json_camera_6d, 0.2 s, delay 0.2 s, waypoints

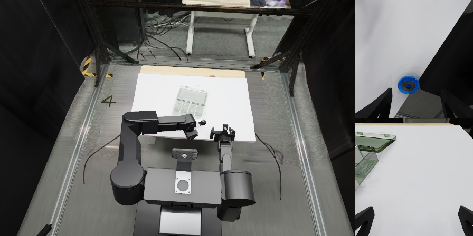R 271 65 1332, 4 -62 79, 100 4 -2, 99. L 72 107 1334, 3 54 84, 41 76 -50, 60. Camera 1251, 1 -49 -87
{"right": {"position": [0.271, 0.065, 1.332], "rotation": [0.018, -0.786, -0.618, 0.999, 0.039, -0.021], "gripper": 0.099}, "left": {"position": [0.072, 0.107, 1.334], "rotation": [0.913, -0.358, 0.198, 0.408, 0.764, -0.499], "gripper": 0.060}}

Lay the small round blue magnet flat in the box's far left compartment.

{"right": {"position": [0.269, 0.068, 1.334], "rotation": [0.018, -0.786, -0.618, 0.999, 0.039, -0.021], "gripper": 0.099}, "left": {"position": [0.072, 0.106, 1.336], "rotation": [0.914, -0.351, 0.206, 0.406, 0.771, -0.491], "gripper": 0.060}}
